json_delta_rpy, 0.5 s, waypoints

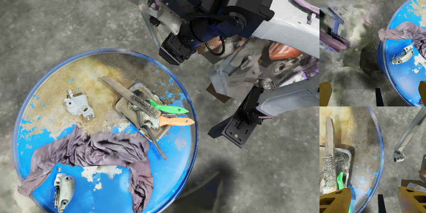R 298 -250 226, 42 4 -91, 8 -100 -1, 50. L 278 354 308, 48 -2 -88, 1 -100 2, 94. Camera 164 10 742, 12 -22 -97, -79 -61 4

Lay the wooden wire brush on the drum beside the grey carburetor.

{"right": {"position": {"x": 74.9, "y": 138.8, "z": -145.7}, "rotation": {"roll": -1.0, "pitch": -1.4, "yaw": -3.6}}}
